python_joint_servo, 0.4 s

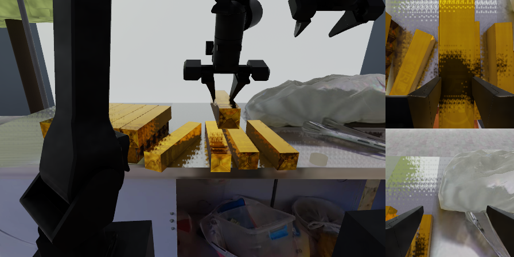R joints -1 70 75 -45 1 1, 352 -229 290, 77 -2 -64, -2 -100 0, 86. L joints -40 100 84 -58 -11 -34, 314 4 136, 33 -2 -94, -8 -100 0, 34. Camera -177 107 231, 94 -6 -33, -6 -100 0
right.servo_j([-0.012, 1.218, 1.303, -0.777, 0.009, 0.010])
right.gripper.move(0.086)
left.servo_j([-0.700, 1.748, 1.462, -1.008, -0.199, -0.597])
left.gripper.move(0.034)

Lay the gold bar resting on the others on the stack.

left.servo_j([-0.679, 1.730, 1.489, -1.046, -0.193, -0.576])
left.gripper.move(0.031)
